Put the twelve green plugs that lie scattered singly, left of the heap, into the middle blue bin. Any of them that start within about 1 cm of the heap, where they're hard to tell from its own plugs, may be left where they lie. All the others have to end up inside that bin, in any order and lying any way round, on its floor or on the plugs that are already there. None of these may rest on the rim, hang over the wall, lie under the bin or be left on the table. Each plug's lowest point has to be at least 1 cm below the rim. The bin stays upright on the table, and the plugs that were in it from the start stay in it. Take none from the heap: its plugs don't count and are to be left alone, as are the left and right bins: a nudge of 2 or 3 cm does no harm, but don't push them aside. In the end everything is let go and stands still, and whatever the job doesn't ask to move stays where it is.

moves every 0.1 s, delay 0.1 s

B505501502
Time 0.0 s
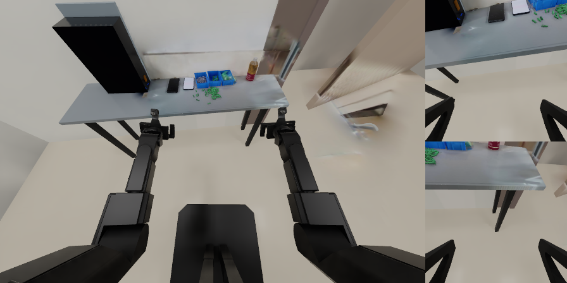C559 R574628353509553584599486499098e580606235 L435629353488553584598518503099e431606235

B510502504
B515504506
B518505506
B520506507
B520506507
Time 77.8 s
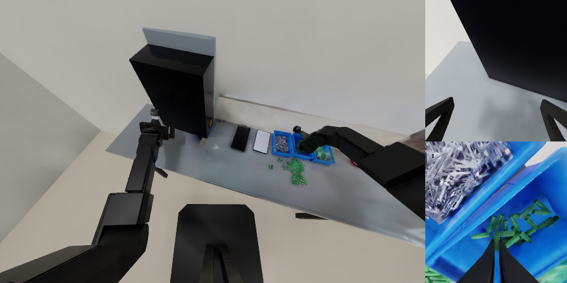C559 R623658331506599513579488560007e627566261 L436629350487553584598518504099e434606233

R503491500499498499524
R507481499499496499506
R496472490498491499500
R485465481497487499500
R465474468497481500500
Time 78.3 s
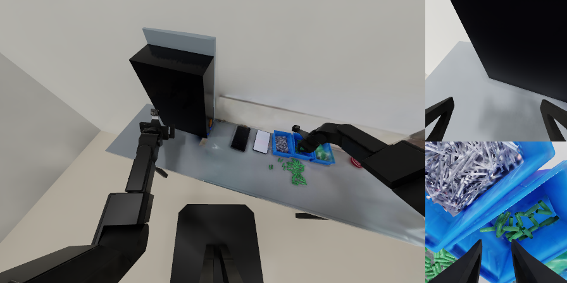C559 R620652330505599510574489566034e628565260 L436629350487553584598518504099e434606233

R447490455495477501500
R432503449494475502500
R428505452495475503500
R439513459496477503500
R448522463496479503500
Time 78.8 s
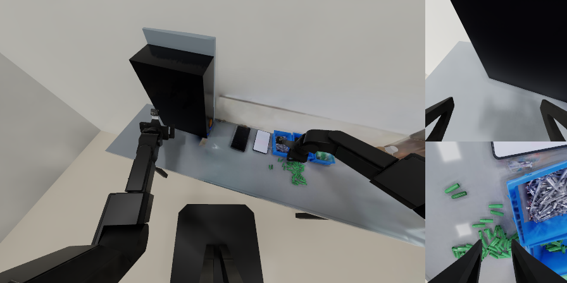C559 R594648313503600505545495589034e631565254 L436629350487553584598518504099e434606233

R464527473496486503500
R480526482496490502500
R499522495497496499500
R507520504497500497500e489510506
R506513506498501497500
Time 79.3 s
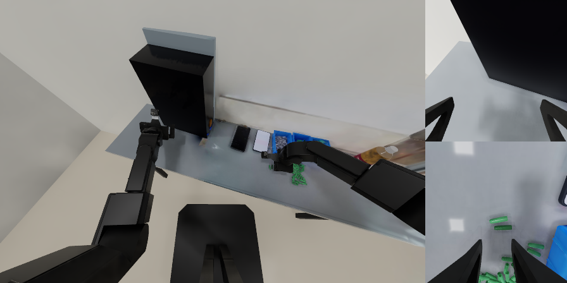C559 R582659305500600499526500597034e626571255 L436629350487553584598518504099e434606233

R502505508
R503499507
R504499505
R503499504
R502498504
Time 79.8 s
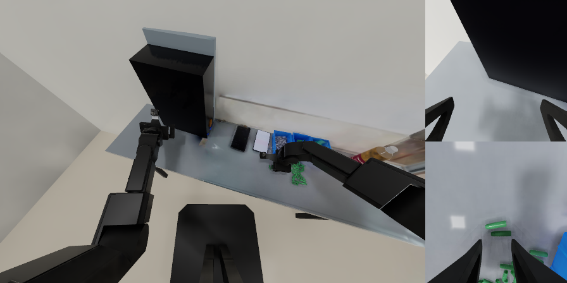C559 R582662305502600498526502596034e624573257 L436629350487553584598518504099e434606233

R502498504
R501498504
R501498504
R501498503
R501498503
R502498503
R501498503
R501498503
R501499502
R501499502
R501499502
R502499502
R502499502
R501499502
R501499502
R501499501
R501499501
R501499501
R501502502502499501500
R500506503503497502500
R501507500501497501500
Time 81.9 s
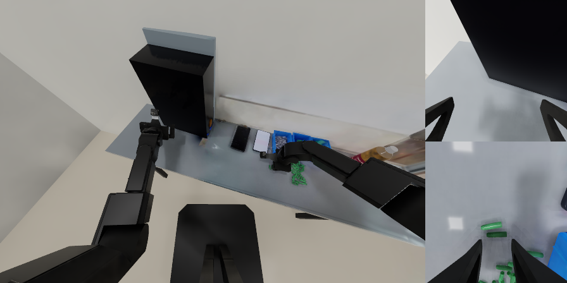C559 R582662307500600501525499597034e624573257 L436629350487553584598518504099e434606233

R502507498500497501500
R500505499
R501504498500499500500
R500503498500499500466
R500502497500499500466
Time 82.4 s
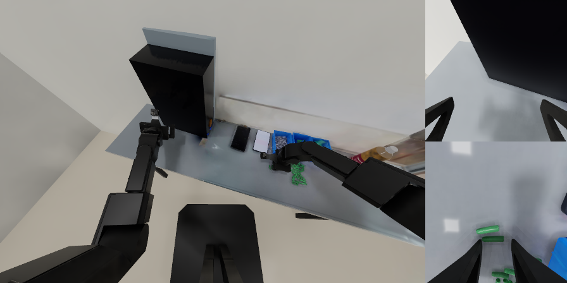C559 R583664308498600503522498597028e623573257 L436629350487553584598518504099e434606233

R500502497500499500479
R500502496499499499479
R500502496499499499479
R499494496498503497490
R500487496496506495490
